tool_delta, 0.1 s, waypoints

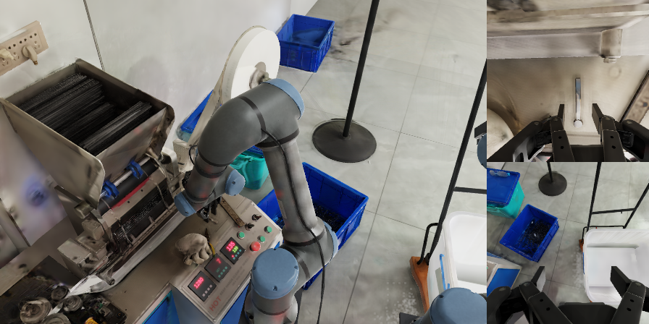R 653 691 774, 11 87 48, 98 0 -22, 88. L -125 1192 936, -2 100 -5, 56 6 83, 41. Camera 1212, 0 70 72, 100 0 0

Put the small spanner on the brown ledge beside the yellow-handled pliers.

L490496437499501501541
